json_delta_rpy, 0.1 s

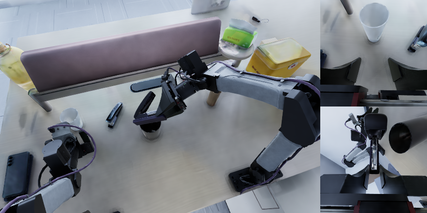R 265 -9 205, -9 90 -42, -12 -43 -90, 31. L 323 335 44, 89 5 -46, 5 -100 -1, 87. Camera -24 80 747, 50 -15 -85, -29 -96 0

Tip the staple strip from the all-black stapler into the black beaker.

{"right": {"position": {"x": 0.0, "y": 0.1, "z": 0.4}, "rotation": {"roll": -0.3, "pitch": -0.7, "yaw": 0.5}, "grip": 0.00}, "left": {"position": {"x": 1.0, "y": 0.0, "z": -1.3}, "rotation": {"roll": 0.0, "pitch": -0.4, "yaw": 0.0}}}
